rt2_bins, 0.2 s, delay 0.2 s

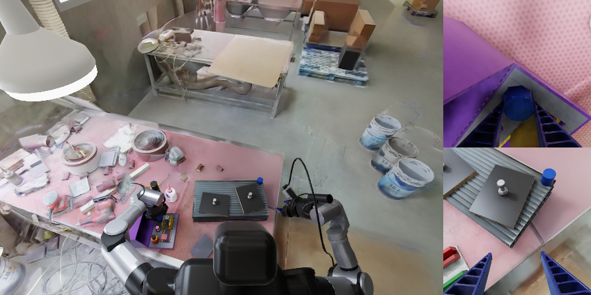R 398 -294 250, 52 39 -76, 60 -80 0, 61. L 425 375 39, 6 4 -100, 56 -83 0, 38. Camera -73 43 1234, 66 -3 -75, -2 -100 2

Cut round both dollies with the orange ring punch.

0 128 128 128 128 128 128 101 128 128 128 128 128 128 130
